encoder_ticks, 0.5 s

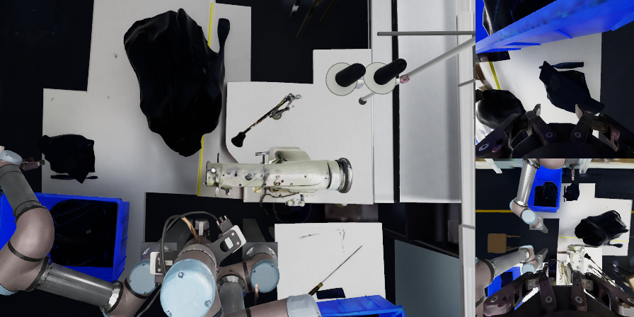R joints 104 -97 42 -35 -89 105, 231 -30 742, 0 0 -100, 100 -1 0, 44. L joints 141 -35 66 -106 -119 60, 449 798 66, 25 -47 -84, 13 88 -45, 80. Camera 406 -92 1485, 4 -2 -100, 0 -100 2
3232,946,2524,1650,1034,3242,44,3658,1646,2795,842,694,2730,80

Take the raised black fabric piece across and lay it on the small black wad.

3232,946,2524,1650,1034,3242,44,3666,1638,2774,874,698,2739,80
